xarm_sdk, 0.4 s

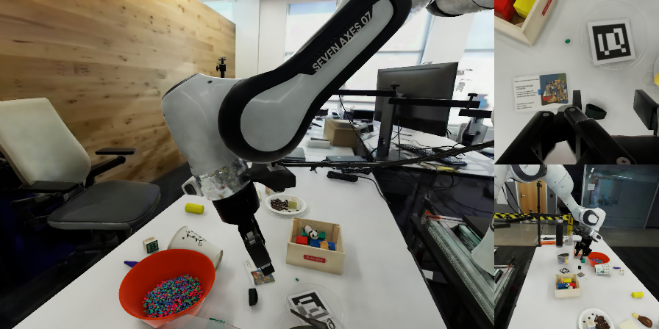R 518 214 107, -36 -15 -92, -46 89 4, 57. Camera 441 585 430, 28 -90 -33, -95 -30 1
arm.set_servo_cartesian([518.1, 214.0, 106.9, 177.7, -23.1, -151.5])
arm.set_gripper_position(547)

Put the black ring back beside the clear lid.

arm.set_servo_cartesian([535.2, 226.9, 85.5, 179.9, -31.2, -162.0])
